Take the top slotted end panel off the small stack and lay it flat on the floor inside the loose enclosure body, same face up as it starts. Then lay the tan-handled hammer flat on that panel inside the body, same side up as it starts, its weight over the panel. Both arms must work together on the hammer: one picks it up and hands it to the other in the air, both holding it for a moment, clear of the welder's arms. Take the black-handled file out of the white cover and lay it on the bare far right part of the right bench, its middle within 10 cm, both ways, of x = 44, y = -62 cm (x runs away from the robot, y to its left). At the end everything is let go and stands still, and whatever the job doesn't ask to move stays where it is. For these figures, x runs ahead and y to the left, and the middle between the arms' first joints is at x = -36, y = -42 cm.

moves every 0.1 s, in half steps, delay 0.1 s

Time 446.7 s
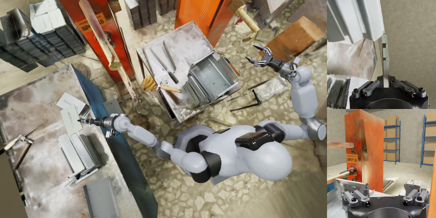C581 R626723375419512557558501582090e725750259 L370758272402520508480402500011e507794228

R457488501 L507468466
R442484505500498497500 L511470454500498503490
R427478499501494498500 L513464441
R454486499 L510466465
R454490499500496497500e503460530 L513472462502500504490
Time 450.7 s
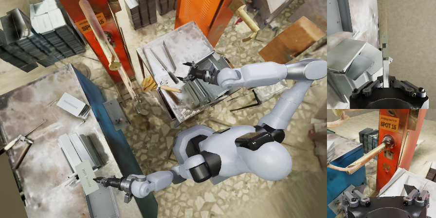C581 R525737346429559540547497588090e667676325 L402756187405530508469406487011e531802188

R484538484498498486500 L510496463
R488556482498498479500 L512502457502500501490e522496469
R486568475498498476500 L513506441503498500490e525492462
R491568481498500476500 L512508439501498498490
R499572484499498474500 L511510441
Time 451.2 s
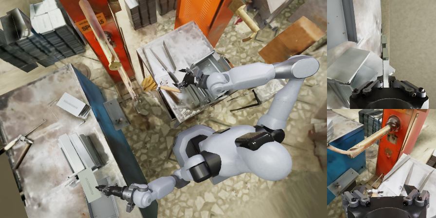C581 R521749340439570537544491589090e654672326 L405759176406532509467407486011e535801182

R499570487500498476500 L511510444503498500490
R501572488499500477493e437486492 L508512444e521492471
R500572490498498479493e437490492 L506512447503500500490e522490466
R502570494500498480495 L507516446502500497490
R501544496499500487500 L503506465
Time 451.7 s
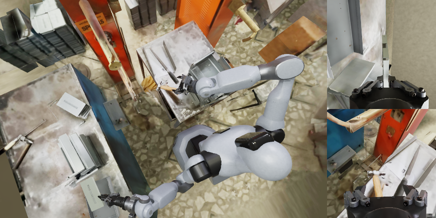C581 R521767337454581536540483590084e638670325 L407764162406534509465408482011e539800177

R502548497499500487488 L502506467
R500562500500500483488 L504508461500500500490
R504574495498500482491 L506514450502498497490
R501548498500500490500 L503506468e511492478
R502538501500500493484 L500502476e511492481
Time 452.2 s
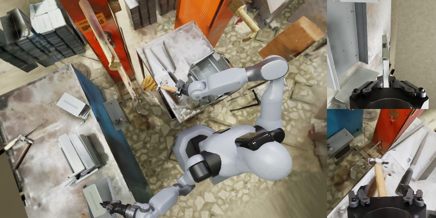C581 R522782335465587535536478591072e626674326 L409769151407537510462410480011e541798173

R500536503500500493484 L500502476
R502536501499500492489e481530513 L500502476502500501490
R500530503500500493500e486530512 L501500481
R497524500 L499498487
R498518499500498497500 L499496492
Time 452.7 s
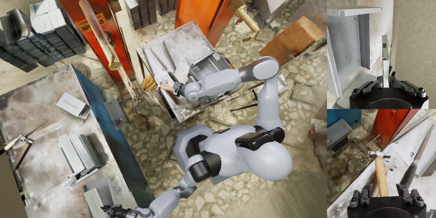C581 R522790335470589535535476591056e621679327 L409772145408537510461410480011e543797170

R502514501501500496500 L499494492
R500514500 L499494492500500500490
R500514500500500497500 L499494494
R502516501e496520509 L498492496
R502514501500500497500e497520510 L498492496
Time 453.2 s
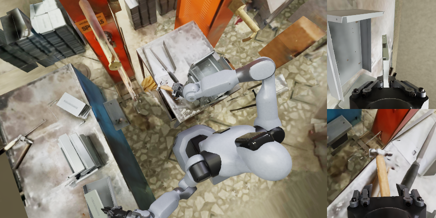C581 R522793335472589535534475591056e619681328 L410773143408538510460411479011e543797169

R500508500 L497490498
L497488500
L496488505
L496488505
L496488505
L496488505
L496488505
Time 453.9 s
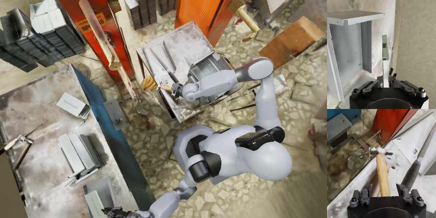C581 R522794335473590535534475591056e619683329 L410773142408538510461411479011e543796169

L496490505
L498494503
hold
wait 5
L482524497505508489490
L464548491510514480490
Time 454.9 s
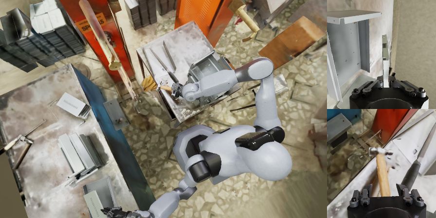C581 R522794335473590535534475591056e619683329 L409772143408538511460411479011e542796168

L469544485507510483490
L475550484508508481490e481468454
L469560485511510478490e476458448
L474556481507508480490
L478560482507508480490
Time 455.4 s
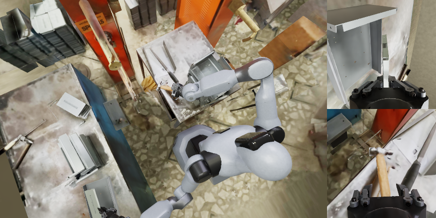C581 R522794335473590535534475591056e619683329 L400785140418552525443421478011e533787156

L476566482508508479490
L477566481508508479490
L489560487505504486490
L496556492503500492490
L508550499497492483514
